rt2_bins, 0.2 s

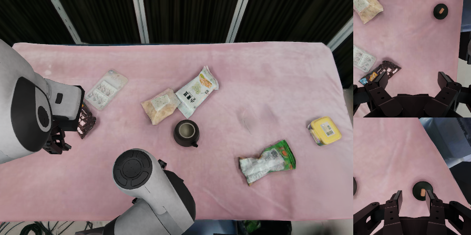R 219 67 128, 2 -2 -100, -88 47 -2, 40. L 329 277 282, 0 -1 -100, -100 -2 0, 84. Camera 149 -5 861, 37 2 -93, 6 -100 0

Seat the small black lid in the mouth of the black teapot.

0 126 135 119 129 127 124 136 128 128 128 128 128 128 1
